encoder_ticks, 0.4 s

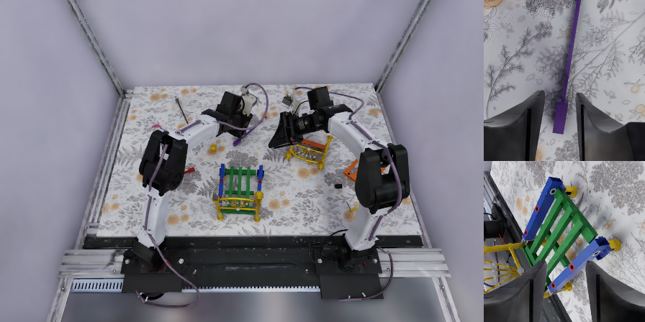R joints 13 105 81 -37 -53 6, 350 -82 166, 11 85 -52, 43 -52 -74, 35. L joints -29 127 97 -19 4 5, 486 30 59, 55 -39 -74, -59 -81 -1, 28. Camera -180 10 949, 51 2 -86, 0 -100 -2
2192,3240,2974,1624,1448,2120,35,1715,3488,3155,1837,2099,2106,28

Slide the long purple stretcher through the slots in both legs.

2192,3240,2974,1624,1448,2120,36,1715,3494,3155,1854,2100,2106,28
